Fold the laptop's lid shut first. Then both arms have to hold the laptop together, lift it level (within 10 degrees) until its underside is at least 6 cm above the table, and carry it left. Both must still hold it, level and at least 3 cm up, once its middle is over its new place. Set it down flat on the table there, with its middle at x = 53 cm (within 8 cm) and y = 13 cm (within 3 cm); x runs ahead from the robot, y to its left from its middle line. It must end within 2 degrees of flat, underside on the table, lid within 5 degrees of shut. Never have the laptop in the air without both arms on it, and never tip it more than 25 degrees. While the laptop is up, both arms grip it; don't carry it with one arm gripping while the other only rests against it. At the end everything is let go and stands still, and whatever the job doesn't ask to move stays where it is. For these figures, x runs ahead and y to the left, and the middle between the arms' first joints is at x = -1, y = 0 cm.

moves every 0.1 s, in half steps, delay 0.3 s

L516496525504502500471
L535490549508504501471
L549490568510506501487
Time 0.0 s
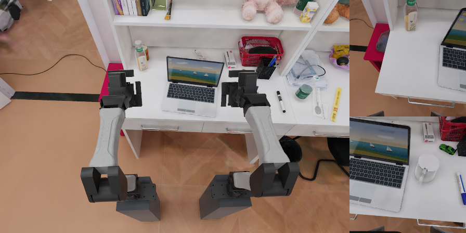C559 R561684384499571571600501501073 L452682382498571570600498504074

L533508549502502500508
L529518547500498500500
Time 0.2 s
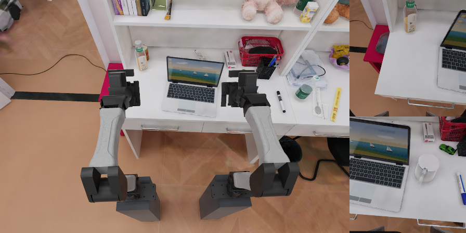C559 R561684384499571571600501501073 L453680384499569573600498503048

L532514557502498502500
L545506572506502501500
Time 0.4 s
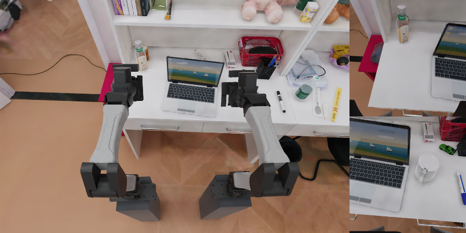C559 R561684384499571571600501501073 L458678389502565576600498499047

L529514549
L527516550500498502500
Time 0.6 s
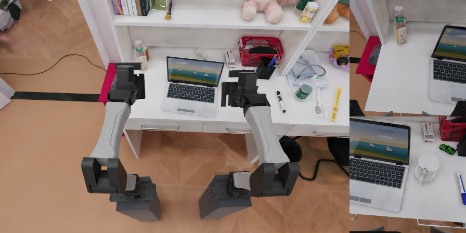C559 R561684384499571571600501501073 L460678393503563577600497499046

L534512557504498502500
L545508574506502501500
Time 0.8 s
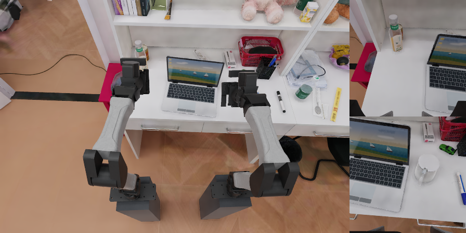C559 R561684384499571571600501501073 L465676399504561579600497497046

L531518549
L529520551500500502500
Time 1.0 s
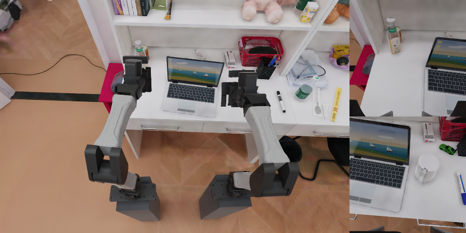C559 R561684384499571571600501501073 L467676402504559581600497496046

L536518559504500504500
L547514574506502503500
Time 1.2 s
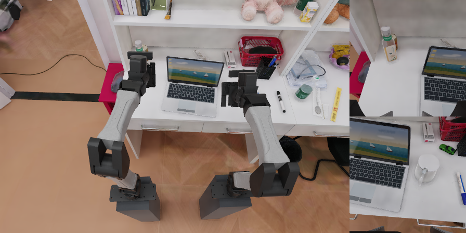C559 R561684384499571571600501501073 L471674408506556583600497494046

L535524549
L531528551500500502500
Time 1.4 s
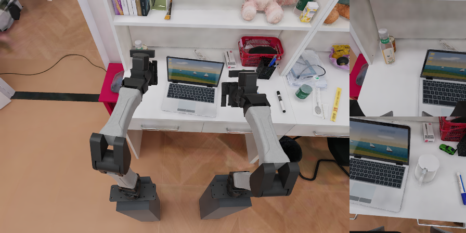C559 R561684384499571571600501501073 L473674412507554584600497494046

L534522561504500502500
L546520576506502501500
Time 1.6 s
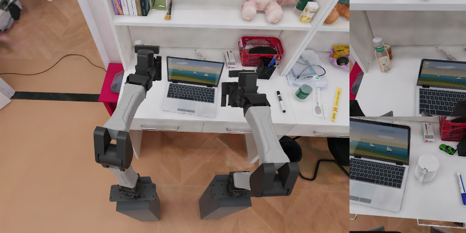C559 R561684384499571571600501501073 L477673417508551586600498492046

L535530551
L535536551500502502500
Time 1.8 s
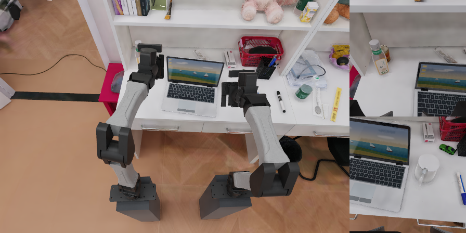C559 R561684384499571571600501501073 L480672421509549587600498491046

L538532561502500504500
L550530576506502503500
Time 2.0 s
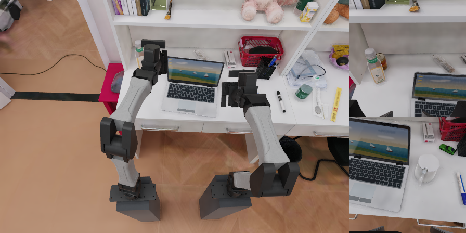C559 R561684384499571571600501501073 L483671426510545589599498490046

L537538553
L535546551498502504500
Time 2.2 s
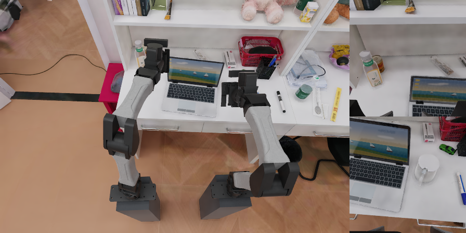C559 R561684384499571571600501501073 L486671430511543589599498489046

L536542561502502504500
L548540576506504503500
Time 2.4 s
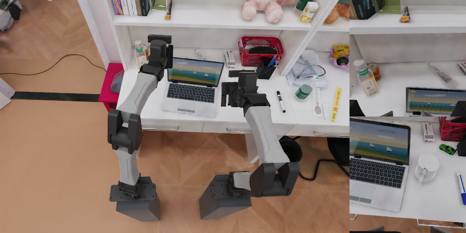C559 R561684384499571571600501501073 L490670436513540591599497487046

L537548553
L535556551499502506500
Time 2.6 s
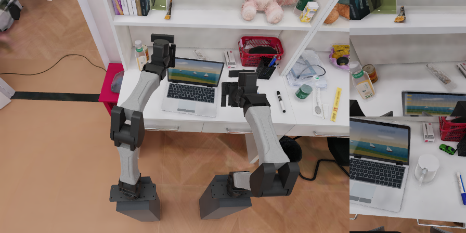C559 R561684385499571571600501501073 L493671439513538592599497487046

L531552553499502506500
L532548559501502506500
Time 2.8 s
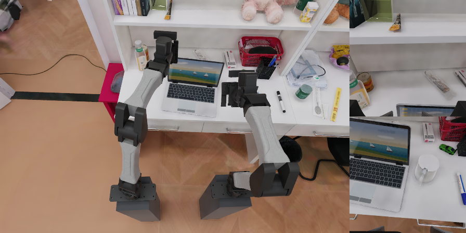C559 R561684385499571571600501501073 L496670445515534593599497485046

L531554551499502506500
L526556540497502506500
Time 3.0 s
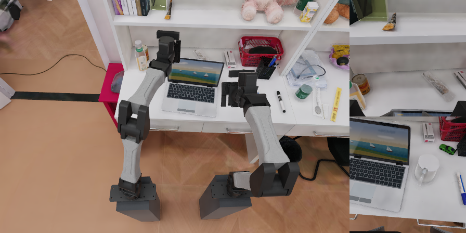C559 R561684385499571571600501501073 L499671448516533593599497484046

L519560532495500507500
L513560529495500507500
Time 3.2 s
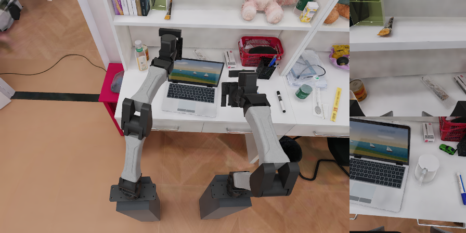C559 R561684385499571571600501501073 L501671453517530594599497484046

L510560525495500507500
L508562523493500507500
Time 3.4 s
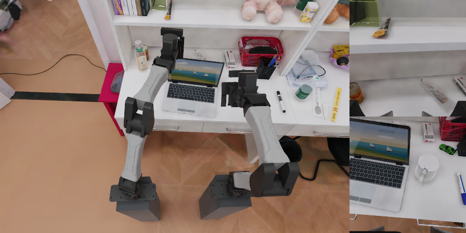C559 R561684385499571571600501501073 L503672456517529594598497483046

L508562523493500507500
L506560524493500507500
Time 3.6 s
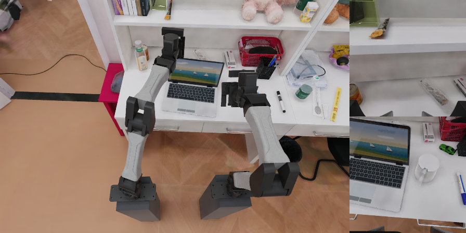C559 R561684385499571571600501501073 L504673457517529594598497483046

L506564522491500507500
L506562518491500507500
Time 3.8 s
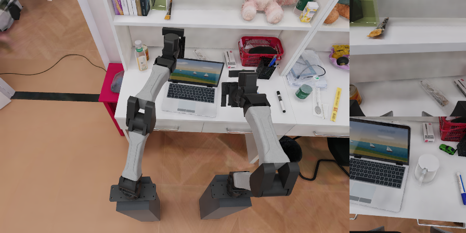C559 R561684385499571571600501501073 L504673459517528594598497483046

L503562514491500507500
L503560510491500507500
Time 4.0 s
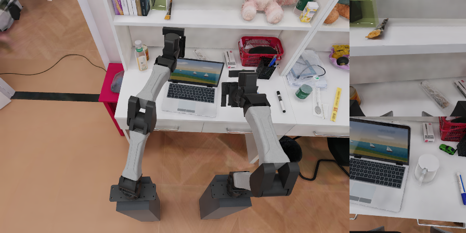C559 R561684385499571571600501501073 L504674460517527595598497483046

L503558508491500507500
L501558508491500507500
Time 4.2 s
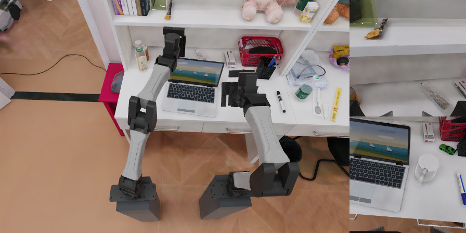C559 R561684385499571571600501501073 L505674461517527595598497483046

L503556508491500507500
L503552506491500507500
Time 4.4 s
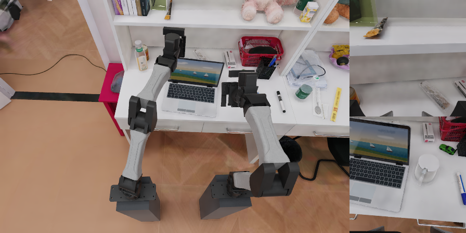C559 R561684385499571571600501501073 L505674461517527595598497483046

L500536504494500505500
L500512500
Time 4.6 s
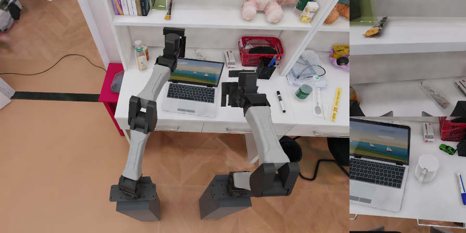C559 R561684385499571571600501501073 L505676461517528594598497483046

L500494498
L500492498
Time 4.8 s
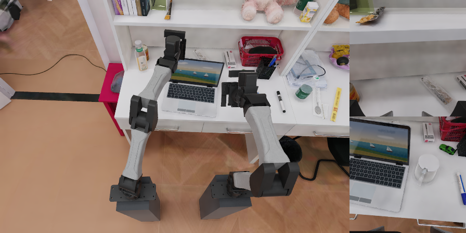C559 R561684385499571571600501501073 L505681462517532593598498483046

L500494498
L500494498
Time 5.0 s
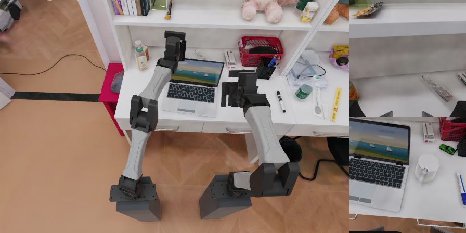C559 R561684385499571571600501501073 L505683462517532593598499483046

L500494498
L502496498
L502496498
L500496498
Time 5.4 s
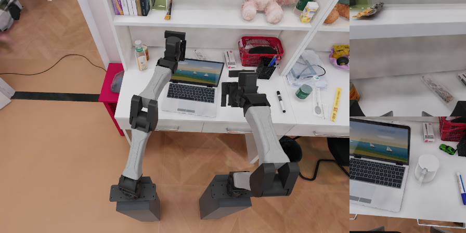C559 R561684385499571571600501501073 L505682462517532593599499483046

L500496498
L498496498
L500496498
L500496498
L500496498
L500496498
hold
L498496498
hold
L498496498
L500494498
L500492498
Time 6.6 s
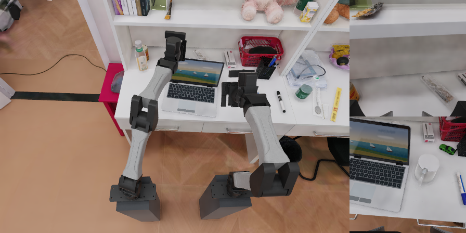C559 R561684385499571571600501501073 L505683462517532593598499483046

L500490500
L500490500
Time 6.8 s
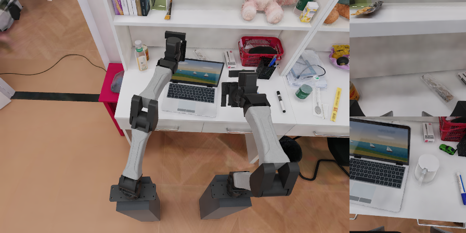C559 R561684385499571571600501501073 L505683462517532593598499483046

L500490500
R502508496499492494474 L500496500
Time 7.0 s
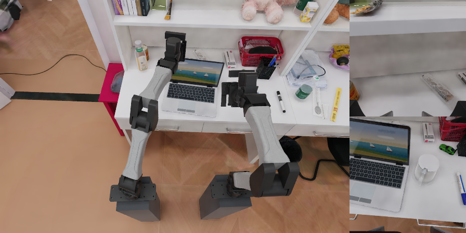C559 R561684385499571571600501501073 L505683462517533593598499483046

R501514490499484490474 L500504500
R502522484499478486488 L500514498
R502534478494474484508 L498524498
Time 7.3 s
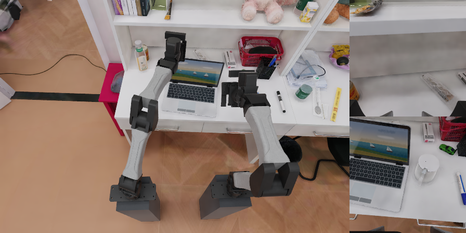C559 R561684385499571571600501501066 L505683462517532593598499483046

R501548474490472483500 L497530494
R501554474488472483500 L497538490
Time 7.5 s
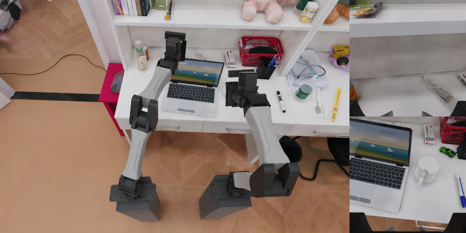C559 R561683385498569572600498505043 L505683462517531594598499483046

R503552474490472483500 L496548482490500503500
R505548473492472483500 L495558474486500503500
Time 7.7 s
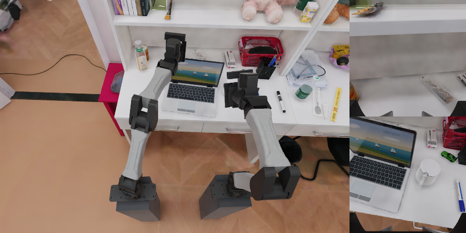C559 R560683384496569573599494511047 L505683462517530594598499483046

R506546475492474483500 L491564451478502506500
R504546478492476485500 L489570431473504509500
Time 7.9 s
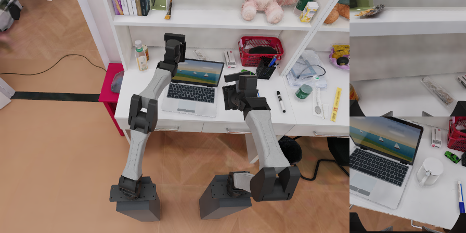C559 R560686382494570571598490518046 L505683461517528594598499483046

R504544480493478487500 L488572423471504511500
R504544478493478487500 L488578421470510517500
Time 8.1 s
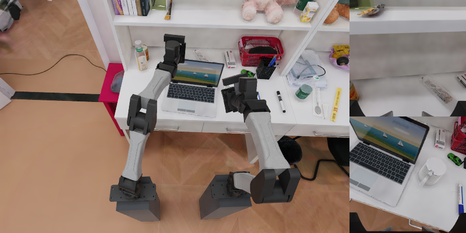C559 R560687381492570571596486524046 L505683459517529594598498483046

R504544476493478487500 L488580419468518523500
R504542478493480489500 L489576431472520525500
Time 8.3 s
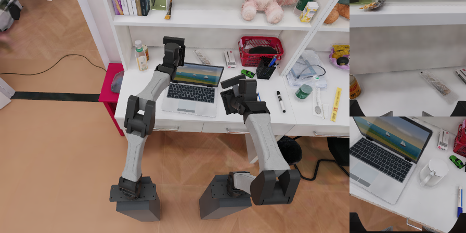C559 R560689380491570571594483529046 L504684453517533593598499482046

R506546477493480487500 L490576435475524531500
R506548475493476487500 L490576435477528536500
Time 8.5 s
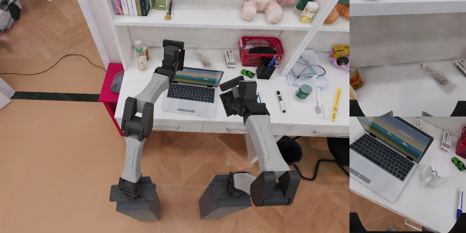C559 R560690379489571570592480534046 L503687446518539590598500481046

R505550471492474485500 L490578435480532542500
R503550474492472483500 L490574441484536544500
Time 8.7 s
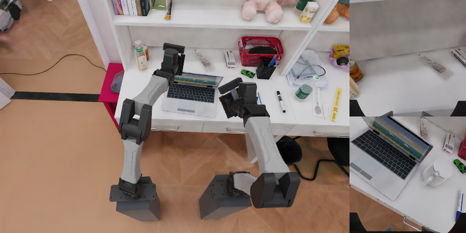C559 R561691378488571570589477539046 L502689441520544587597504476046

R503550474492472483500 L491572447488538545500
R503550474492472483500 L491570451492540545500
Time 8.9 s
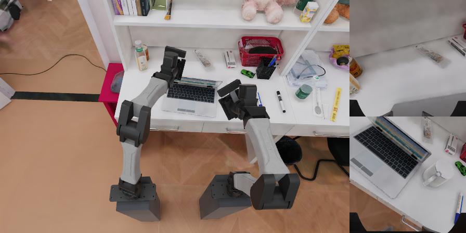C559 R561693377487571569586474543046 L502693435522550584595510470046

R503550474494470484500 L494570454498540544500
R503550474494470484500 L498566458502542544500
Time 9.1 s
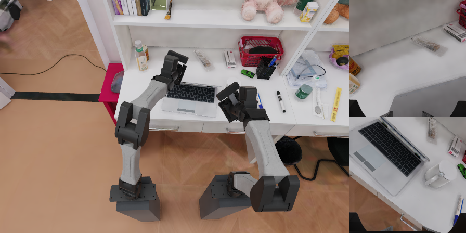C559 R561695375485572568582470549046 L501697430523554581591518462046

R503550474494470484500 L500568460504542542500
R503550474494470482500 L500570462506542542500
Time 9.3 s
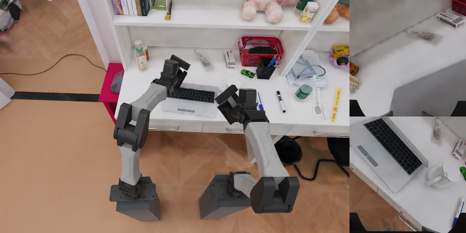C559 R561696374484572567577467554046 L501701426525557578584527454046

R503550474496470482500 L502578462508542539500
R503550474496470484500 L502586462508544539500
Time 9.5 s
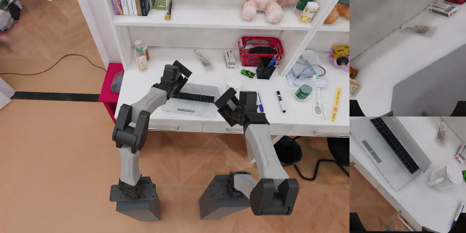C559 R562698372482573566572464559046 L500705422526558577577536447046

R503548474494472484500 L502598464506542538500
R501548474495474486500 L503604468505542534500
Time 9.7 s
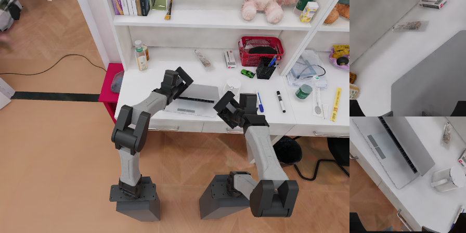C559 R562700371480573565566461564046 L500710419528558576568544441046

R500544476495478488500 L504592476501534528500
R501546474495478488500 L504602480496528522500
